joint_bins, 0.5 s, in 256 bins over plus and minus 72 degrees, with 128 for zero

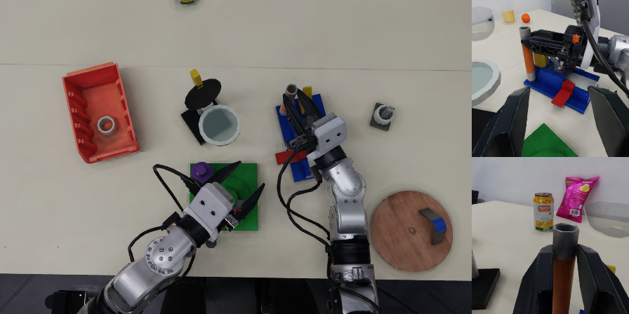R joints -28 -1 -5 19 3 -5 28, 412 -57 115, 85 52 8, 52 -85 -1, 18. L joints -9 35 -19 -48 -38 41 3, 269 17 144, 71 -68 -20, -69 -72 0, 47. Camera 146 33 851, 21 0 -98, 2 -100 0

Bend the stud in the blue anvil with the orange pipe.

127 128 128 138 128 119 128 11 128 128 128 128 128 128 128 148
